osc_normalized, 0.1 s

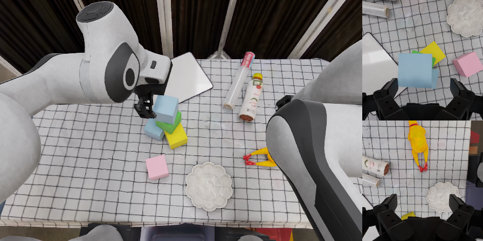R 334 -239 315, 1 1 -100, -100 -1 -1, 85. L 439 91 250, -3 -24 -97, -99 16 0, 85. Camera 147 3 839, 37 2 -93, 7 -100 1

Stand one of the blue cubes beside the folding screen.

[0.000, 0.000, 0.000, 0.000, 0.000, 0.000, -1.00, 0.009, -0.011, -0.004, -0.007, -0.005, -0.005, -1.00]
